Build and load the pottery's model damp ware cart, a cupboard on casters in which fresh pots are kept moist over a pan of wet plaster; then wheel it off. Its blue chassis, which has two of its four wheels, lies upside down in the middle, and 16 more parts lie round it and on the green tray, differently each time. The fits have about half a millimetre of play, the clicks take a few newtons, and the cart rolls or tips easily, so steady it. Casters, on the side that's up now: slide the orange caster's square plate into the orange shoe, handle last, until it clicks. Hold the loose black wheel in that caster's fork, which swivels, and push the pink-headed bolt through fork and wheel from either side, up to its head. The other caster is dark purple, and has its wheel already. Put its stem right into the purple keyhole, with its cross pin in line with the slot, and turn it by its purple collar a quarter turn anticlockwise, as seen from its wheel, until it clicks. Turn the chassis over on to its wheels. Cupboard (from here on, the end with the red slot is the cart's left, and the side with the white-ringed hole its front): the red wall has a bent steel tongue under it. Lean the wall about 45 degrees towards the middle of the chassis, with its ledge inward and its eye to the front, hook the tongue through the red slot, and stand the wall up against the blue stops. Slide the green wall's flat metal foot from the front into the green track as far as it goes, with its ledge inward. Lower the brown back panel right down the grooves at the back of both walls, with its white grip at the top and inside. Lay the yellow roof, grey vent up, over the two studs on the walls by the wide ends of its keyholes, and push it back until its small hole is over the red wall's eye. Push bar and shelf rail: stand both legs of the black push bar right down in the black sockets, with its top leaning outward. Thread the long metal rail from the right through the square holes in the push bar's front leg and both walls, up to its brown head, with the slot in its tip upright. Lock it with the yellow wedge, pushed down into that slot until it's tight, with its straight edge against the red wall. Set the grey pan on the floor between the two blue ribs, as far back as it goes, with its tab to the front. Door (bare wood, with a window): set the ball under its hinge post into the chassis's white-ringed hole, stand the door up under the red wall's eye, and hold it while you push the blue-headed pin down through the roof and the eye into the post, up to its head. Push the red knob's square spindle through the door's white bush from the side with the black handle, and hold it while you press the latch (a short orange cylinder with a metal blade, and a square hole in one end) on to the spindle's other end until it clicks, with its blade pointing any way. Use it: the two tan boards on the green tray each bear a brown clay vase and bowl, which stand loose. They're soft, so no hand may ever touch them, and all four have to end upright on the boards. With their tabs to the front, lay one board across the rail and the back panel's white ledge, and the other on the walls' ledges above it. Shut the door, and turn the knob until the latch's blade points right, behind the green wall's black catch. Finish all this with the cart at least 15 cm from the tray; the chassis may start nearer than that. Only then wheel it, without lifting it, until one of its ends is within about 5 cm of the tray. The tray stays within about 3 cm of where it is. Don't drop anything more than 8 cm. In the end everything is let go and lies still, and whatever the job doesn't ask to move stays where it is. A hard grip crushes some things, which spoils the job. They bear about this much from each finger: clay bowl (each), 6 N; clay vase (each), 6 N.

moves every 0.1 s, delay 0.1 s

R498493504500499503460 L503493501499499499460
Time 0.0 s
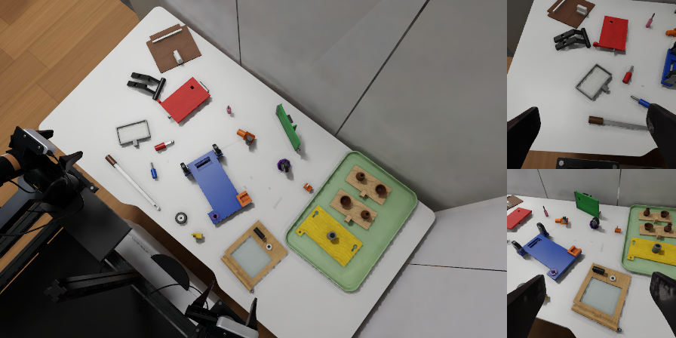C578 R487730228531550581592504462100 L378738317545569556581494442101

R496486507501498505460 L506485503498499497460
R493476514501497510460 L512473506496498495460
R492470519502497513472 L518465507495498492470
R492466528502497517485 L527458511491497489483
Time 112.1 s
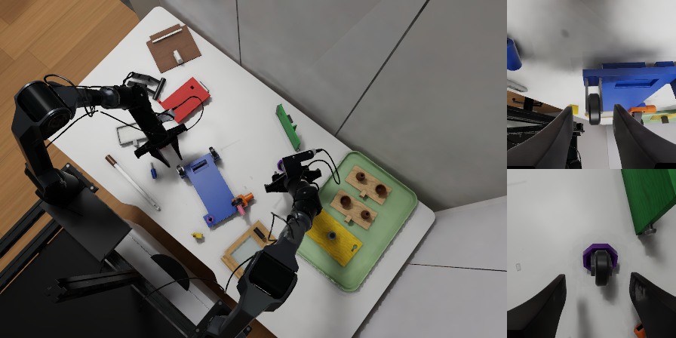C578 R523784310484584551596500529060 L440780316537572441586498551038

R501500503 L501503495
R501500503 L501503495
R501500503 L501503496
R501500502 L501502498
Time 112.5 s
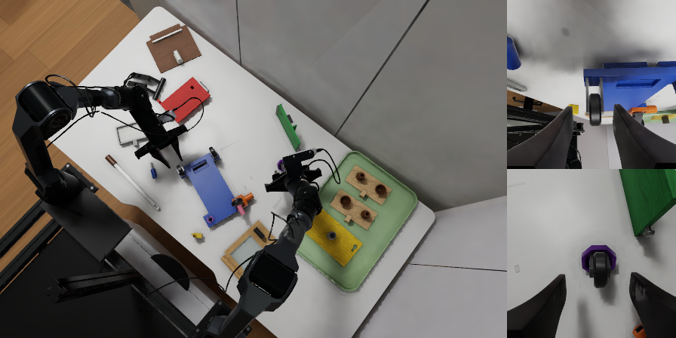C578 R523784310484584551596500529060 L440780315537571440586499551038

R501500502
R501500502
R501500502
R501500502
R501500502
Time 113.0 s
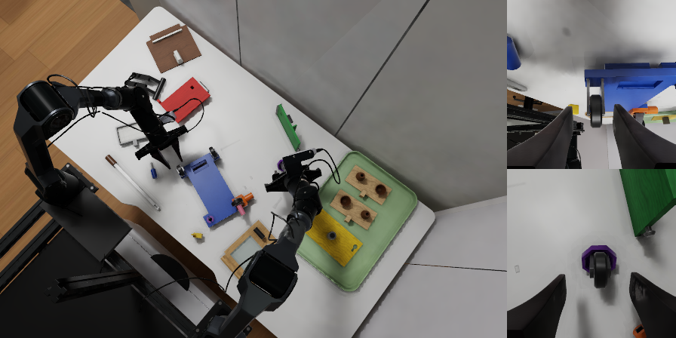C578 R523784310484584552596500529060 L440781315536571440586500551038

R501499502
hold
hold
hold
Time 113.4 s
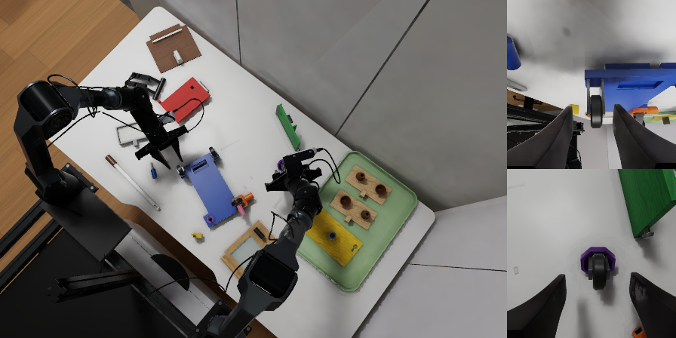C578 R523784311484584552596500529060 L440781315536571439586500551038

hold
R499507505
R498513509501501500500
R498514509
R497513509
R498510508
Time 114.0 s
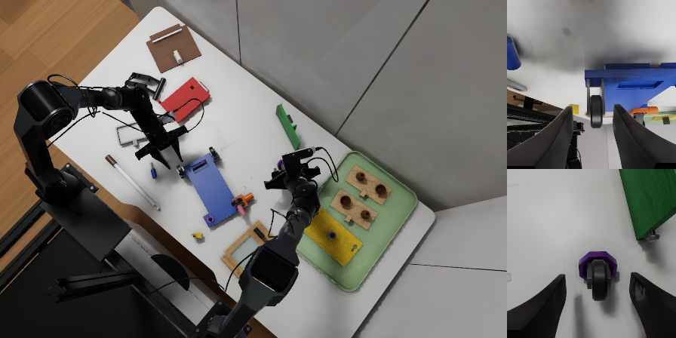C578 R522788313485584552596500528060 L440781315536571439586500551038

R499509508
R498508506
R499506504
R499505504
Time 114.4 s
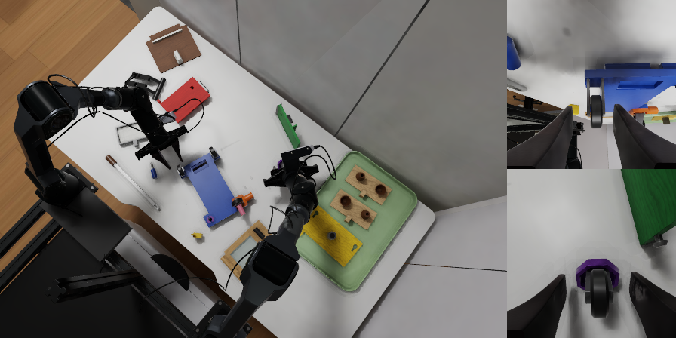C578 R522791315485584553596500528060 L440781315536571439586500551038

R498506505
R498506505
R498505504
R499502502500500500460
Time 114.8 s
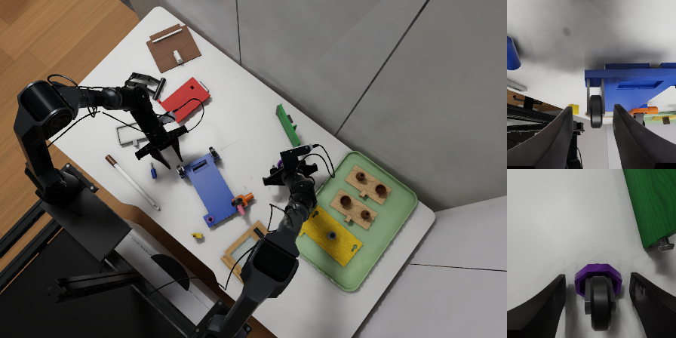C578 R522793317485584553596500528060 L440781315536571439586500551038

R500500501500500500460
R500500501500500500460
R500499500500500500461
R500499500500500500461
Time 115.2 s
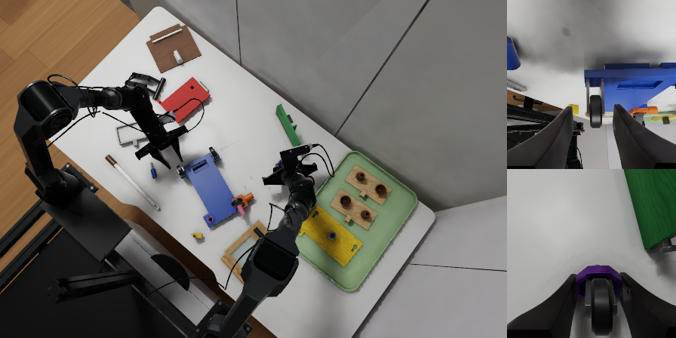C578 R521793317485584553596500528040 L440781315536571439586500551038

R500500500500500500461
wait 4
R500491500
R499483500
R487476499498498501490
R475470499497495502490
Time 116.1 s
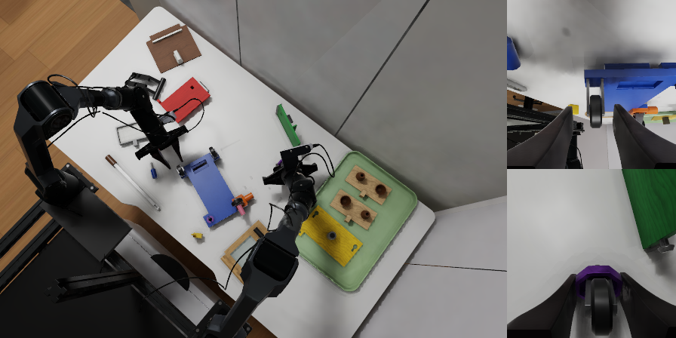C578 R522792317485584552596500526040 L440781315536571439586500551038

R462474496494492504490
R456480493492491505490
R457485491491492505490
R458487487490493504490
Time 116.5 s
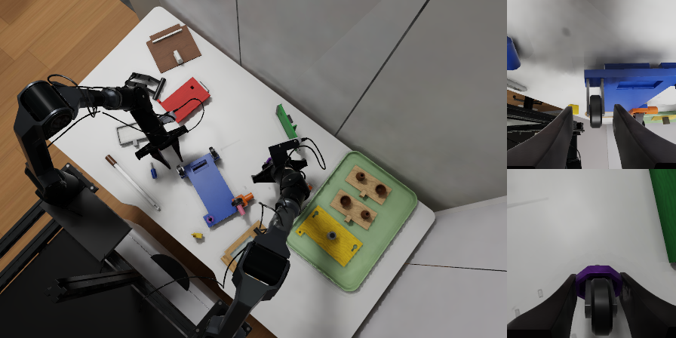C578 R510785316478586546594506533040 L440781315536571439586500551038

R459488485490493502490
R458488483489493502490
R469492485491494501490
R470495480489494501490
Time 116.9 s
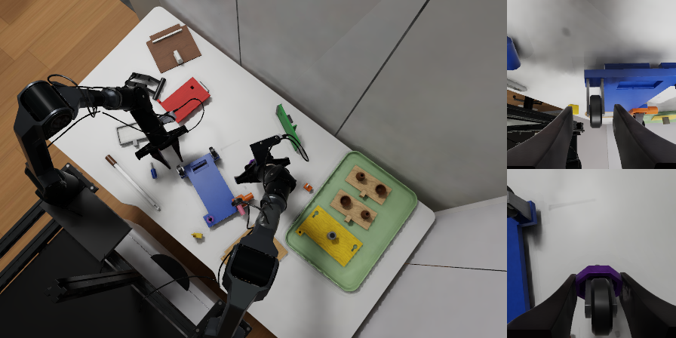C578 R499782314473589537592511539040 L440781315536571439586500551038

R469496476488494500490
R463496472486494499490
R471496476489495499490
R473499473488496497490
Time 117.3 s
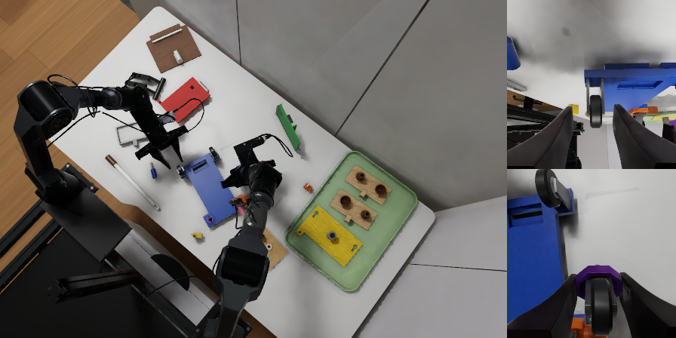C578 R487781308471593523588517543040 L440781315536571439586500551038

R474500469486496495490
R472501466484496494490
R472502462483495492490
R474503459483495490490
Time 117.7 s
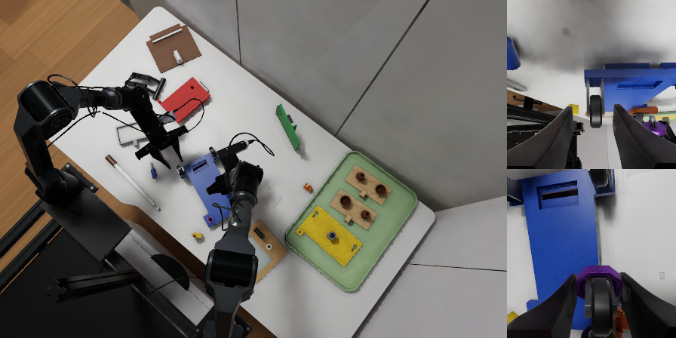C578 R477781300474596508587519545040 L440781315536571439586500551038

R480502463485496490490
R484502462486496488490
R488502463487497486490
R491502467489497487490
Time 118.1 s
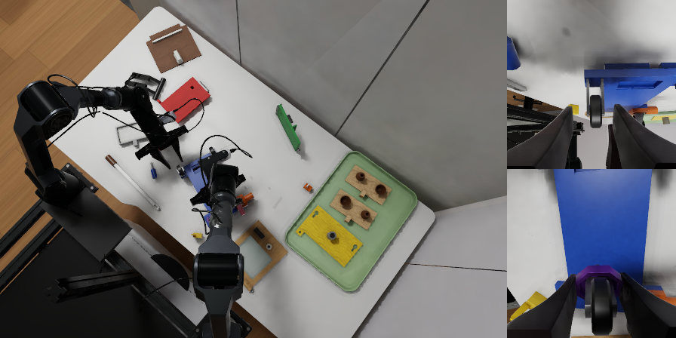C578 R470783291483598494587518546040 L440781315536571439586500551038

R495501470490498487490
R498500473492498488490
R499500476493498489490
R501499480494498491490
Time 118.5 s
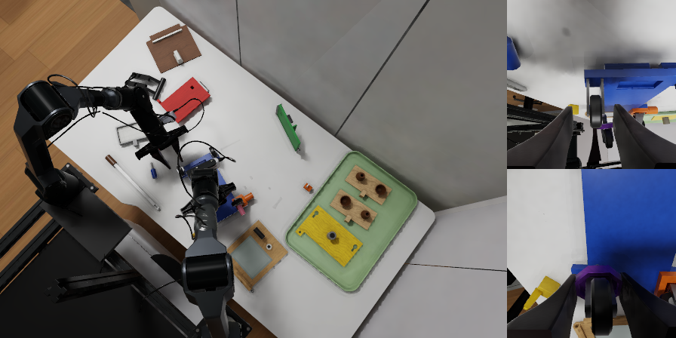C578 R466784281497598483587511548040 L440781315536571439586500551038

R502499483495499492490
R503499484496499492490
R503499484496499492490
R503498485497499492490
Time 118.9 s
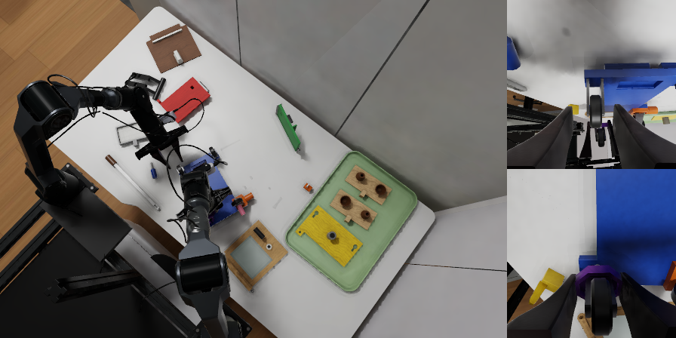C578 R465784278505598479587506549040 L440781315536571439586500551038

R504498486497498492490
R504498486497498492490
R505497488497499494490
R505497491498500496490
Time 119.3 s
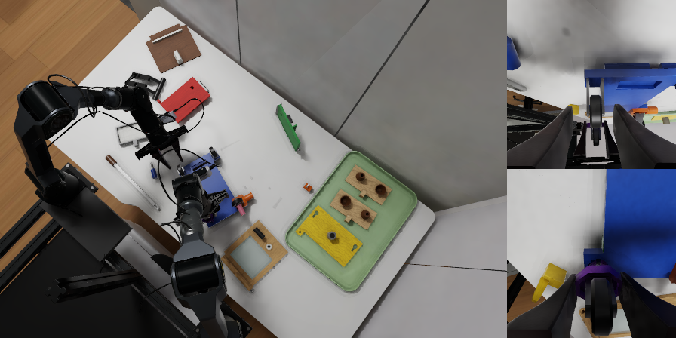C578 R464785275511597478586501551040 L440781315536571439586500551038

R506497493498500497490
R506497494498500497490
R505497494
R505497494
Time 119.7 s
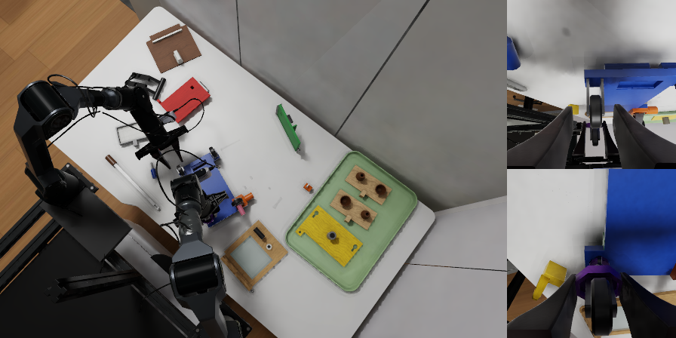C578 R464784274513597477586501551040 L440781315536571439586500551038

R505498495
R505498495
R505498495
R505498495
R505498495
R504498495
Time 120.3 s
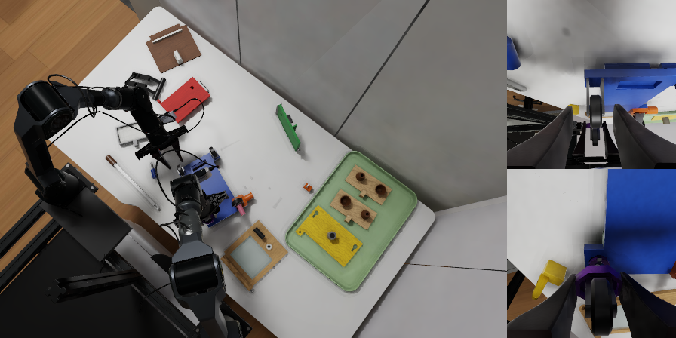C578 R465784274514596477586500551040 L440781315536571439586500551038

R503498496
R501498498
hold
hold
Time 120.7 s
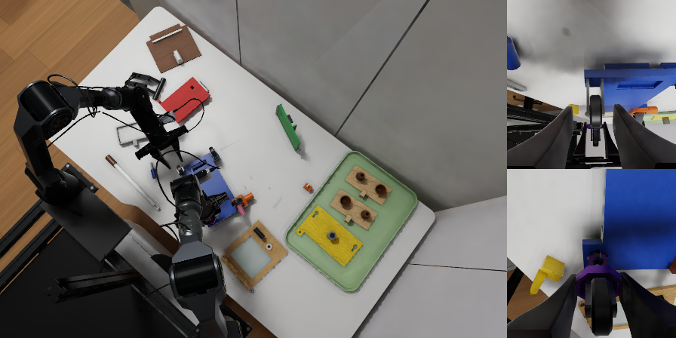C578 R465784273515596476586500551040 L440781315536571439586500551038

hold
L504506495
L507510490500501500500
L507511491
L507512493
L506512495
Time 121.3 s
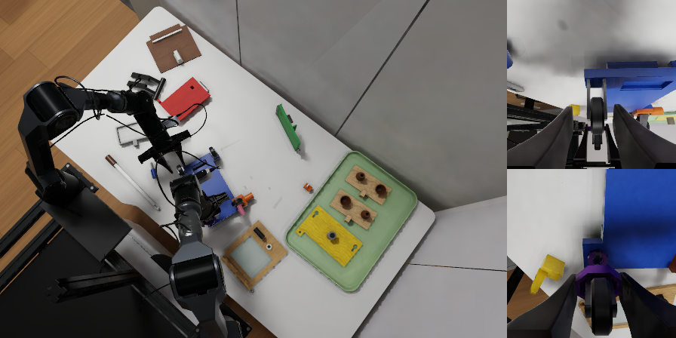C578 R465784273515596476586500551040 L442783312535570438587500550038

L505511495
L504510496
L502509497
L501509496
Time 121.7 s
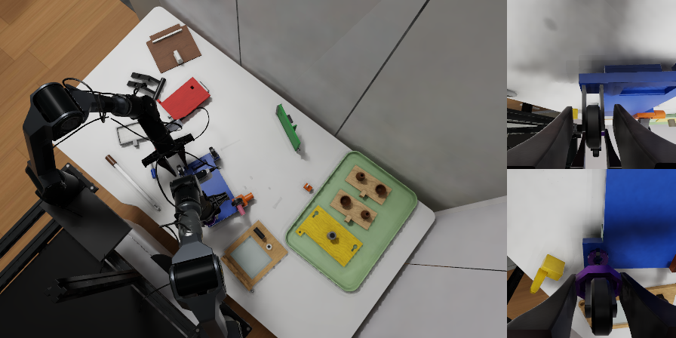C578 R465784273515596476586500551040 L444785310536570438587500550038

L501509496
L501510495
L499508496
L498506498501499501462
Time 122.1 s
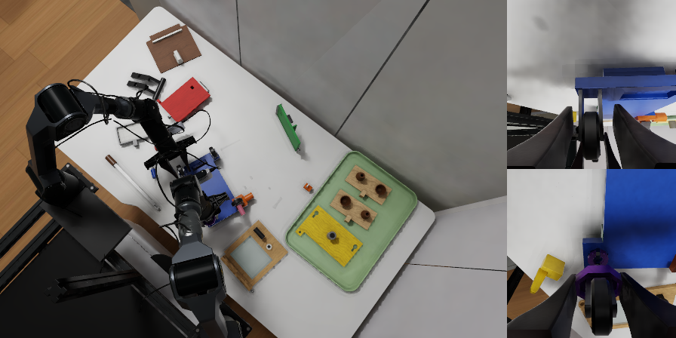C578 R465784273515596476586500551040 L445787308536570438587499550038

L497504500501499501462
L497504500501499501477
L497504500501499501482
L497504500501499501482
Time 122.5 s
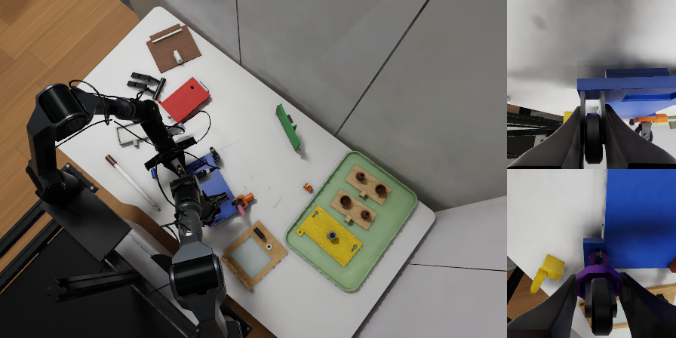C578 R465784273515596476586500551040 L445787308536570438587499550019

L497504500501500501482
L497504500
L497504500
L497504501
L497504501
L497504500
L497504500
L497504500
L497504500
L497504500
L497504500
R501503500 L497503500
R502506500 L498503501
R503508500 L498503501
R502507502 L497503501
R501506503 L497503500
R501505502 L498503500
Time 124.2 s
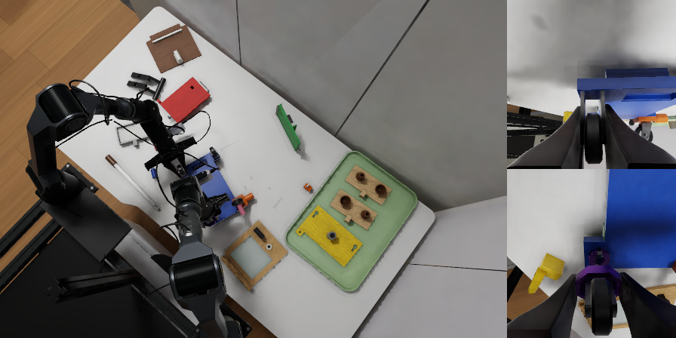C578 R466784272515596476586499551040 L445787308536570438587499550019

R501505502 L497503501
R501505502 L497503500
R501505502 L498503500
R501505502 L498503500
R501504502 L497503501
R501502501 L497503501
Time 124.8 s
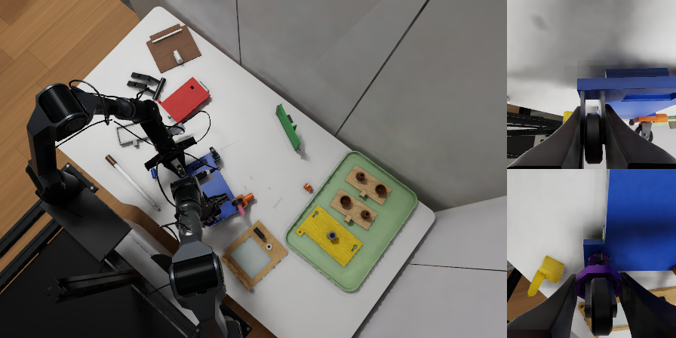C578 R465785273515596476586499551040 L445787308536570438587499550019

L498503501
L498503501
L497503500
L497503500
R501501501 L498503501
L498503501
L497503500
L498503501
L497503500
L497503500
L498503501
L497503501
L497503501
R500503501 L497503500
R500506501 L498503500
R500506501 L498503500
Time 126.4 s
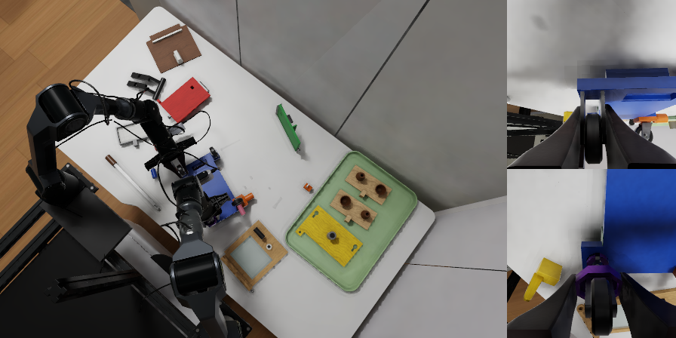C578 R466786273515596476586499551040 L445787308536570438587499550019

R500507500501501500490 L497503501
R500507499 L497503501
R500506499 L498503501
R500507499 L498503501
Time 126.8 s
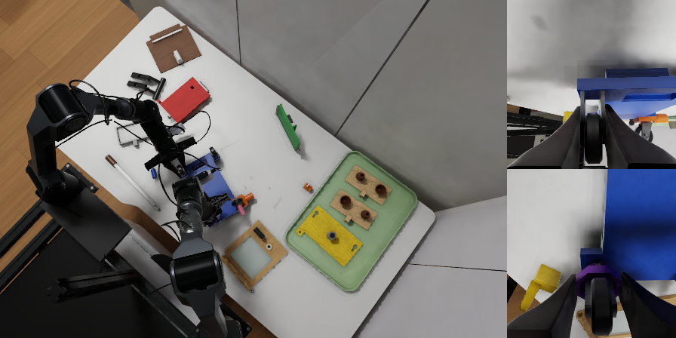C578 R466788273515596477586499551040 L445787308536570438587499550019

R500508499 L497503500
R500507499 L498503500
R500507498 L498503501
R501507496498500500490 L497503501
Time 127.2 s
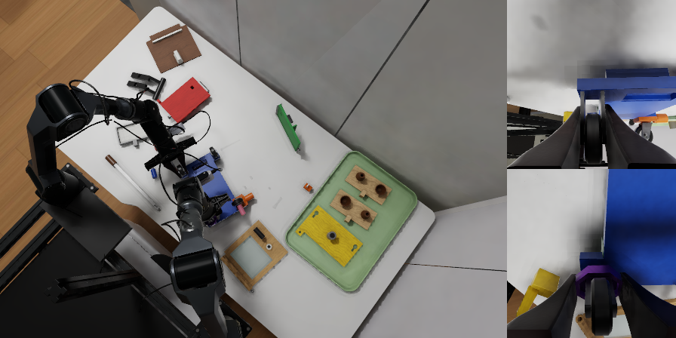C578 R466790273515596477586499551040 L445787308536570438586499550019

R501506496 L497503501
R501506495 L498503501
R501506495 L498503501
R501506495 L497503500
R501504496 L497503500
R501503496 L497503501
R500501497 L498503501
R500500499500500500490 L498503500
L498503501
L497503501
L497503501
L498503501
L497503500
L497503501
L498503501
L498503501
R500502498499492500490 L497503501
R500504497498484499490 L497503501
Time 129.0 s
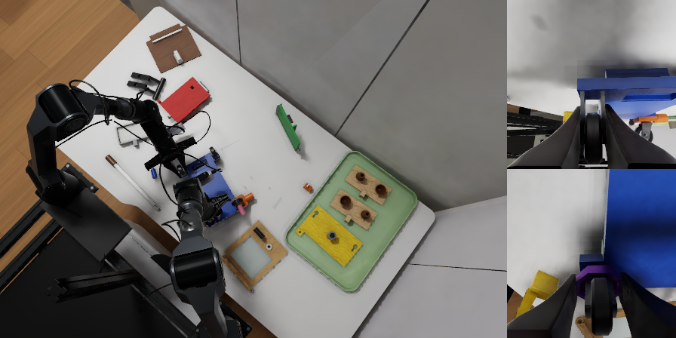C578 R466791273515596477586499551040 L445787308536570438586499550019

R500504497498477499490 L497503500
R501503498499474499490 L498503500
R501503497498473499490 L498503501
R501503497498473499490 L497503501
